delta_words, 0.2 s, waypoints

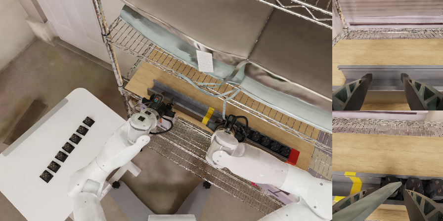R 261 927 375, 31 69 66, 90 2 -44, 44. L 21 932 498, 42 48 77, 88 0 -48, 48. Camera 1206, 1 90 43, 100 -2 0

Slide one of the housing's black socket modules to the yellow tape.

R right 2 down 1 away 2 tipnear 1 cw 2 close 1 L right 1 up 1 away 4 tipaway 0 close 1
